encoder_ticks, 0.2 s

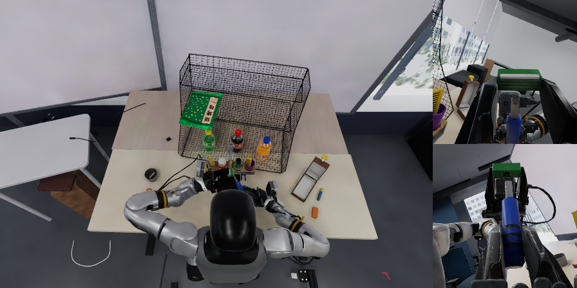R joints -7 -60 41 -23 88 -27 58, 193 -51 208, 19 82 54, 93 3 -38, 16. L joints -69 78 -85 -38 -108 -32 -33, 219 -6 281, 17 -92 35, -93 -3 37, 35. Camera -150 38 1027, 55 1 -83, 0 -100 -1
1972,1371,2512,1788,3050,1746,2708,16,1259,2940,1076,1614,821,1681,1672,35

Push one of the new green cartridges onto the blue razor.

1972,1371,2512,1788,3050,1746,2708,0,1290,2909,1067,1615,857,1643,1690,0
